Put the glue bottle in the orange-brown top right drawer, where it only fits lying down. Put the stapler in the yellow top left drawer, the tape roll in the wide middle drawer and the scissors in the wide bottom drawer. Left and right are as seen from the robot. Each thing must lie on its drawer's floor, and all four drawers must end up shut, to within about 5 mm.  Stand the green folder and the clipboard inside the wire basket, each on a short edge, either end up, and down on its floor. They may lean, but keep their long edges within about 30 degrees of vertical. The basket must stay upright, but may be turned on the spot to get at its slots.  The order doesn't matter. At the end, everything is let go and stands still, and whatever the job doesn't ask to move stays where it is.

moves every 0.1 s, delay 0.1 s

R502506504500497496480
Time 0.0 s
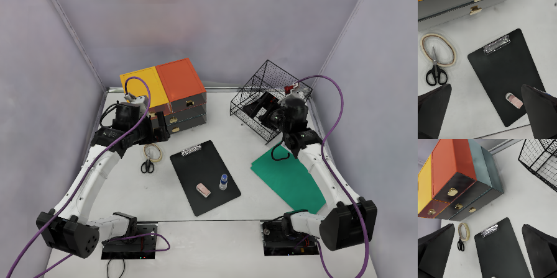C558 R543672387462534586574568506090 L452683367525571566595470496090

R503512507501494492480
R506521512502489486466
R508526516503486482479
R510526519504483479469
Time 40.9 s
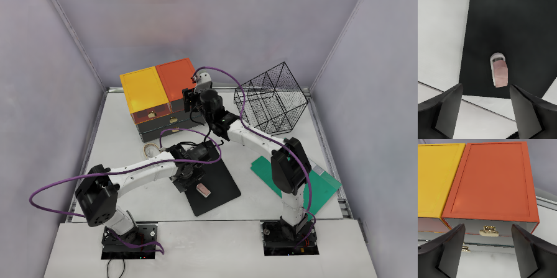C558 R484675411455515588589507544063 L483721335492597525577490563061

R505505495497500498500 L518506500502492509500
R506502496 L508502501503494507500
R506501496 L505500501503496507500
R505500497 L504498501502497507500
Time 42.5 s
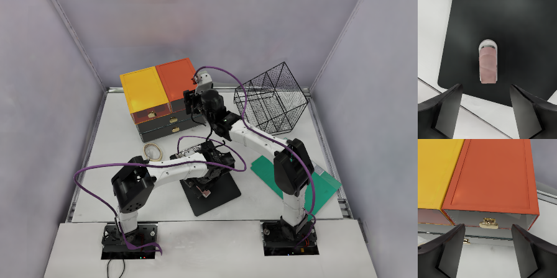C558 R485676409454519587589507545063 L495727332476595521570502571061

R499502501 L499497502
R499502501 L498499501
R499502501
R499502501
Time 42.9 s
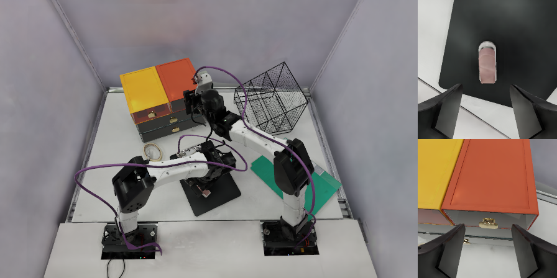C558 R485676409455519587589506545063 L494725333475594523571502570061

R499502501
R499502501
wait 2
L500514501
L500527502
L499534503
L498537503
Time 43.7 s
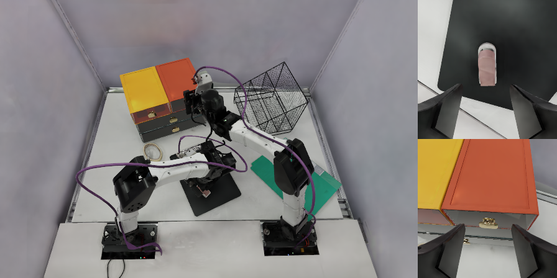C558 R485676409455519587589507545063 L494728333474594523571503570061

L500529504
L502522505501500497500
L501517504
L499515503
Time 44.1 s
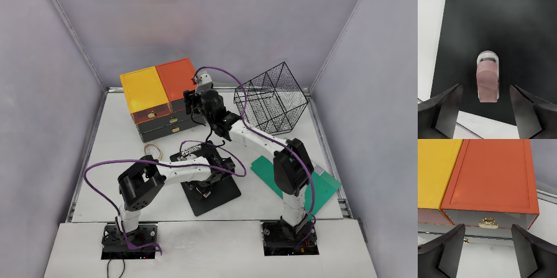C558 R485677409455519587589506545063 L494736333474594522571503570061

L498511502500500499475
R500498500 L498509501500500500475
R500498500 L497507501500500500482
R500498500 L496506501
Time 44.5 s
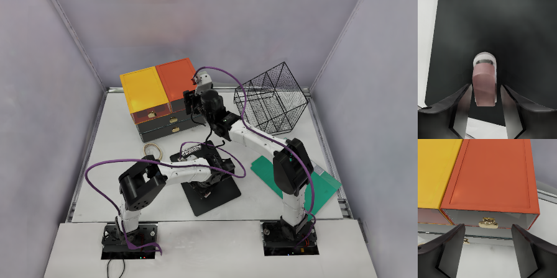C558 R485677409455519587589506545063 L495738333475594523571502570037

L496505501
L496505501
L496505501
L498503501500501500464
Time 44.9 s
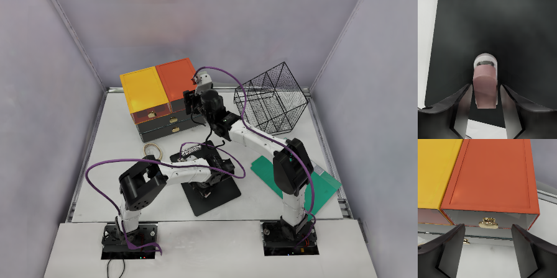C558 R485677409455519587589506545063 L494739333475594523571502570036

L499501502500501500464
L499500501500501500473
L499500501500500500473
L499500501500500500473
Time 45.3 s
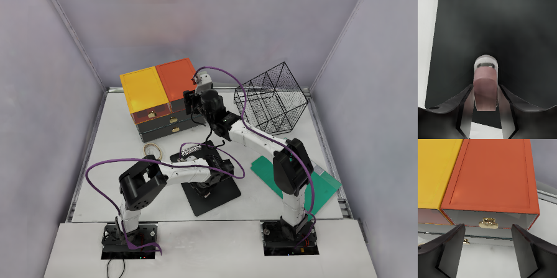C558 R485677409455519587589506545063 L494739333475594523571502570028

L499494501
L500487501
L500475501
L500464501
L497452501501501499490
L493445501502502497490
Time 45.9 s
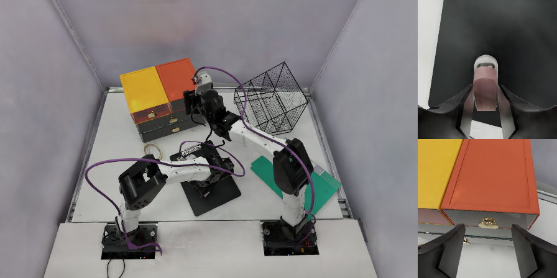C558 R485677409455519587589506545063 L494737334473594522571504570028

L477447502504504497490
L466452503505506496490
L463462503505507497490
L459469504504508499490
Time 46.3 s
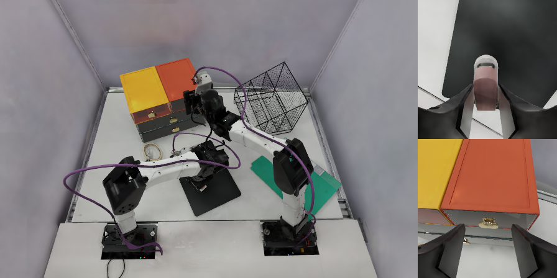C558 R485677409455519587589506545063 L488724336478594526573498569028

L463472508504509499490
L462472510505510498490
L472476508504509498490
L474474510504510497490
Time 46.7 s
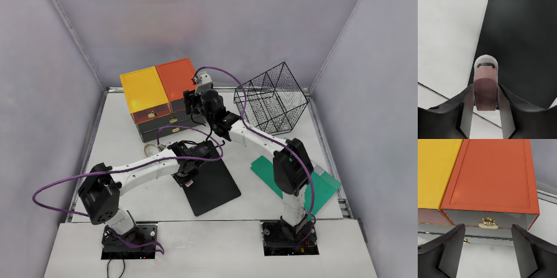C558 R485677409455519587589506545063 L475717338481594529576495565028

L476473512504511497490
L470471514504511497490
L477475510503509497490
R493502495 L480473509503511496490
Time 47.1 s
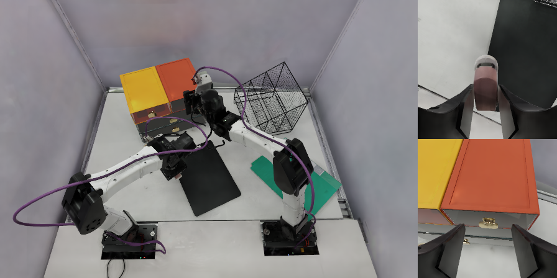C558 R485677409455519587589506545063 L467712342483593533579493561028

R485504491501501500500 L481474509501512496490
R479507488 L477470512501512495490
R481507489 L484471510501510495490
R472513485502502499500 L487466511502512494490
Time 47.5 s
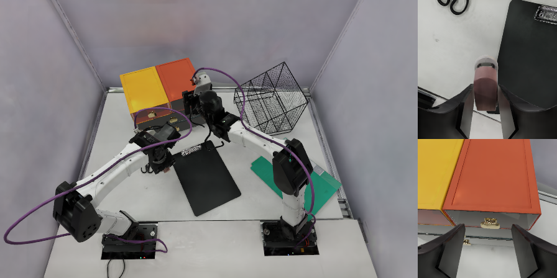C558 R483677408455518588589506544063 L455706347485593535582492557028

R468516484502503499500 L487464512502513493490
R463518482503504499500 L481461514502513493490
R469515484503503499500 L485466511503511493490
R470510485504504500500 L487465510503513493490
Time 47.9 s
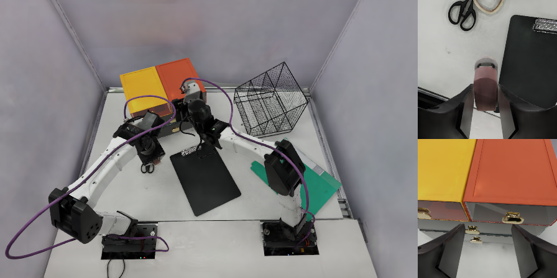C558 R474682403456518588590504544063 L447699352488593535585491552028

R472504486505505501500 L487465510502514493490
R466503484506506502500 L482461514502514493490
R471504486505505501500 L487467514503511494490
R470508484504504500500 L488472513501513494490
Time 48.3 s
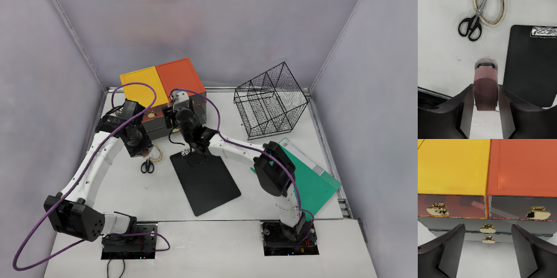C558 R465685398458515590591503542063 L438691356493593537587488547028

R471509484504505500500 L487474511499514494490
R469508484505505500500 L484469515500514493490
R474507485504504500500 L487472514502512494490
R478508485503503499500 L492475510502513494490
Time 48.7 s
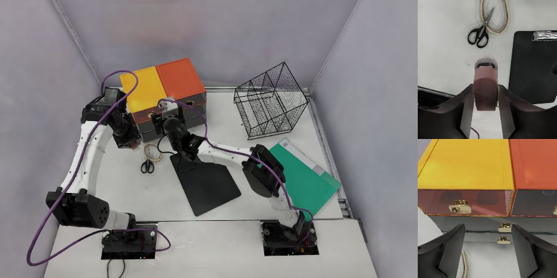C558 R456687394460511591592502540063 L430685361496594535590488542028

R484505490503503499500 L496479507501512494490
R486502493503504499500 L496479508501511494490
R487502493502503499500 L496480508502509494490
R488505491502502498500 L499482506502508494490
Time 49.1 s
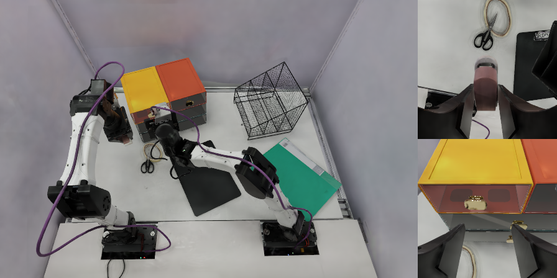C558 R451689391462509592593502538063 L424681363500594534592487536028

R490506492 L504484505503508494490
R492506497 L508486504503507494490
R492505501 L510489504504505495490
R492504504 L511489504504504495490
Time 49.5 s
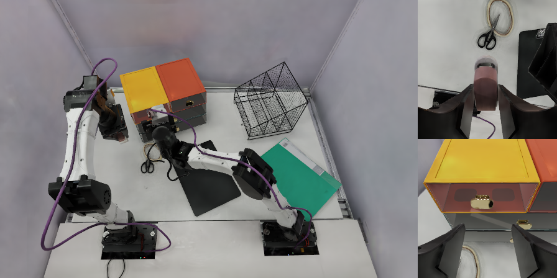C558 R449689390463509592593501537063 L422679364502595532594487533028

R493504505 L511489505504503495490
R494506506 L511489505504503495490
R495508503499500497500 L511489505505503495490
R497509501499500496500 L510491505505503496490
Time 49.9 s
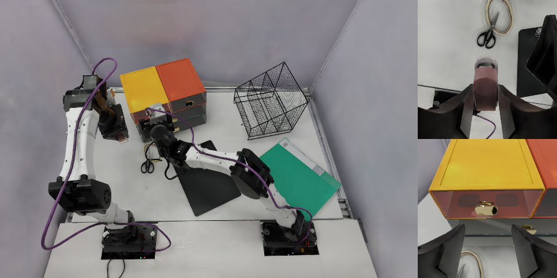C558 R447688391463507593593503537063 L422678364503595532594487532028

R498510500499500496500 L507494503503502497490
R499510500499500496500 L504495502503501498490
R499510500499500495500 L502496502
R499510500499500495500 L501498501
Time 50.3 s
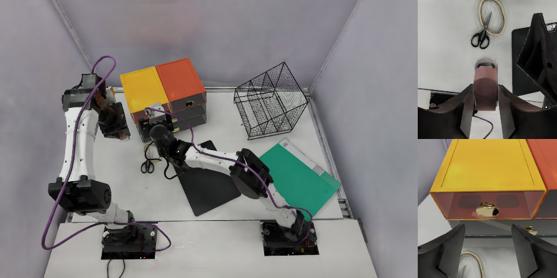C558 R446688391463506593593503537063 L424677365507594534594482530028

R499510499499500496500 L500498501
R500508499499500497500 L499498501
R500505499
hold
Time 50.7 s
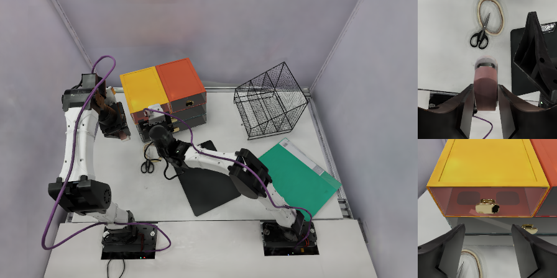C558 R446690392463508592593500537063 L424677365507594534594482530028

hold
hold
hold
hold
